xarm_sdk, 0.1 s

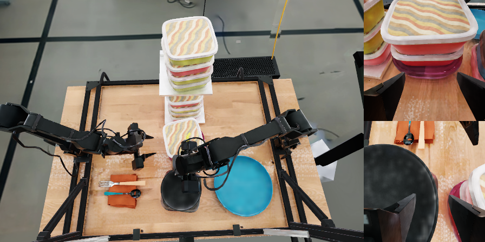R -124 14 161, -3 50 -87, 100 -2 -5, 41. L -15 130 128, 16 -85 -50, -99 -17 -2, 65. Camera -256 16 968, 38 -2 -92, -4 -100 0
right.set_servo_cartesian([-124.2, 13.9, 160.6, -176.9, -29.9, 87.0])
right.set_gripper_position(435)
left.set_servo_cartesian([-14.6, 130.2, 128.2, -177.2, -60.0, -82.6])
left.set_gripper_position(689)

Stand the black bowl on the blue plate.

right.set_servo_cartesian([-124.2, 14.3, 158.9, -177.0, -29.9, 87.1])
right.set_gripper_position(0)
left.set_servo_cartesian([-14.5, 130.1, 128.4, -177.2, -60.0, -82.5])
left.set_gripper_position(698)
